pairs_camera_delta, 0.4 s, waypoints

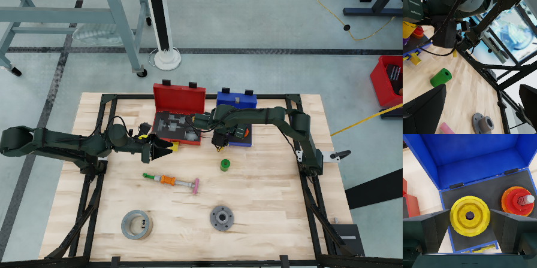R 104 -41 1038, 16 -5 99, 93 33 -14, 51. L -118 53 873, 99 8 11, 8 29 -95, 66. Camera 1007, 1 -43 -90

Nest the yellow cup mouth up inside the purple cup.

R: position x=+1 y=+0 z=+3 rotation rx=+0.0 ry=+0.5 rz=-0.2 grip=-41 | L: grip=+1
